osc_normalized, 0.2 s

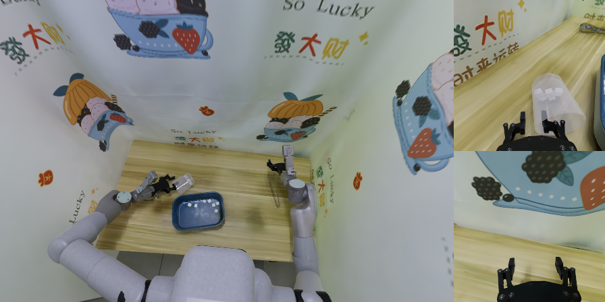R 563 -228 142, 79 14 -60, 17 -99 -1, 70. L 471 285 39, 57 -71 -42, -78 -63 0, 28. Camera 74 -11 1181, 46 3 -89, 6 -100 0

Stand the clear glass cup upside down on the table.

[0.000, 0.000, 0.000, 0.000, 0.000, 0.000, -1.00, -0.044, 0.047, 0.038, -0.001, 0.004, -0.003, 0.15]
